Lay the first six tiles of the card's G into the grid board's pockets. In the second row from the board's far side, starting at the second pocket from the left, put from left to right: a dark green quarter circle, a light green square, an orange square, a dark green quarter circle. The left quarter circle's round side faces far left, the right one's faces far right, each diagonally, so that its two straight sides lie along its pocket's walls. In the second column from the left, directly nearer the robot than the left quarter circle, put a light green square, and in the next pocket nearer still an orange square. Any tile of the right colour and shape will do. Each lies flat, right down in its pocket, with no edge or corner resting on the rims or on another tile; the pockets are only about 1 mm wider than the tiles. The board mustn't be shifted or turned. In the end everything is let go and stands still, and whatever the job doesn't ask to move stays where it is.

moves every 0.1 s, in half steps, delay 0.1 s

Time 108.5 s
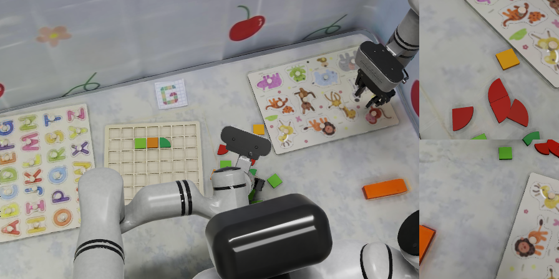C568 R587774384486598490441500581030e605689340 L523799349516591538593500462035e460713307

L504510509
L505512507
L507510506
L505510503e508488508
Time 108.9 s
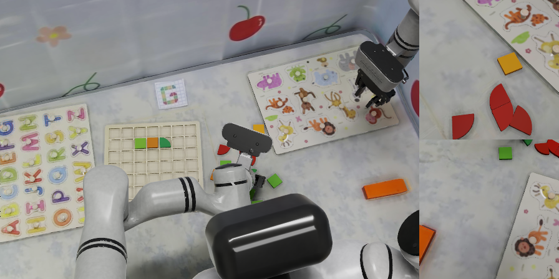C568 R587774384486598490441500581030e605689340 L523801351515591538593500462035e461712308

L506512501e508486508
L502506502500502500495
L500502500500500500495
L500500498500500500493
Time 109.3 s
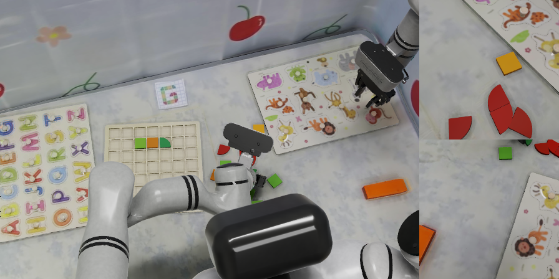C568 R587774384486598490441500581030e605689340 L524802352516591538592500462031e463710309

L500500498500500500493
L500500500500500500493
L500500500500500500493
L500500500500500500493
